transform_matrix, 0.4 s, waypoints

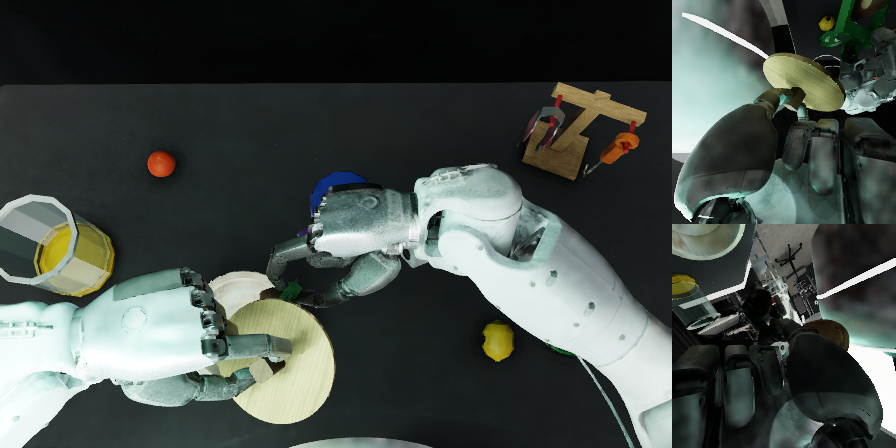R 334 63 277, -52 64 -56, -66 -72 -21, 10, tips -46 -83 194, -46 -102 195, -26 -72 102, -8 -80 92, 10 -87 83. L 254 85 367, -17 -66 -73, 60 -66 45, 16, tips -41 85 190, -43 112 191, -23 77 100, -6 82 91, 13 89 80. Camera 243 18 951, 24 -1 -97, -3 -100 0
right matrix: 0.539 -0.661 -0.522 0.334 -0.262 -0.720 0.642 0.063 -0.800 -0.210 -0.561 0.277; gripper: 0.010; thumb: -0.046 -0.083 0.194; index: -0.046 -0.102 0.195; middle: -0.026 -0.072 0.102; ring: -0.008 -0.080 0.092; little: 0.010 -0.087 0.083
left matrix: 0.779 0.604 -0.170 0.254 0.364 -0.656 -0.661 0.085 -0.511 0.453 -0.731 0.367; gripper: 0.016; thumb: -0.041 0.085 0.190; index: -0.043 0.112 0.191; middle: -0.023 0.077 0.100; ring: -0.006 0.082 0.091; little: 0.013 0.089 0.080

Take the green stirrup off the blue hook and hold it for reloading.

right matrix: 0.538 -0.662 -0.521 0.334 -0.261 -0.719 0.644 0.063 -0.801 -0.210 -0.560 0.277; gripper: 0.000
left matrix: 0.777 0.606 -0.169 0.253 0.368 -0.655 -0.660 0.085 -0.511 0.451 -0.732 0.373; gripper: 0.000
